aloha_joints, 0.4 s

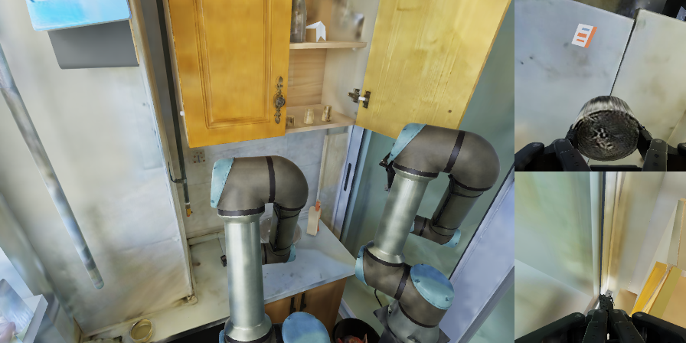R joints 32 -76 143 -295 -69 22, 380 -383 671, 64 -33 69, 47 88 -1, 0. L joints 76 -62 135 -180 -82 -26, 511 258 141, 31 7 -95, -23 97 -1, 65. Camera -269 436 1055, 82 -31 -49, -35 -94 0
[1.322, -1.078, 2.354, -3.148, -1.439, -0.448, 0.74, 0.558, -1.328, 2.493, -5.150, -1.201, 0.386, 0.00]

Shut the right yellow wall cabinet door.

[1.364, -1.083, 2.382, -3.173, -1.448, -0.419, 0.28, 0.561, -1.320, 2.467, -5.155, -1.237, 0.381, 0.00]
